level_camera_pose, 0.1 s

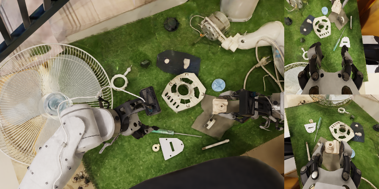R 246 986 234, -91 41 10, 8 -6 99, 50. L 24 913 183, 68 69 25, 34 1 -94, 60. Camera 1074, 0 96 26, 100 0 0
R562747308409541510508494599050 L506728296568569525534501406060

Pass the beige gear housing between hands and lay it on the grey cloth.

R568749309410540519518493598009
